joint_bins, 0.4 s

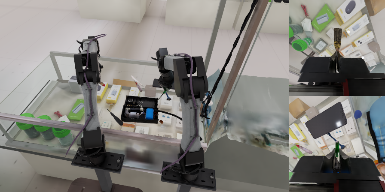R joints 21 116 87 -36 19 43, 441 -55 62, 49 -17 -85, -42 -90 -6, 12. L joints 19 147 136 -62 -12 -31, 498 382 32, 19 28 -94, 79 -61 -2, 0. Camera -370 -74 774, 71 13 -69, 18 -98 0

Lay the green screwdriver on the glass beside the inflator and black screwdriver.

128 128 128 128 128 128 0 128 127 127 128 128 128 0
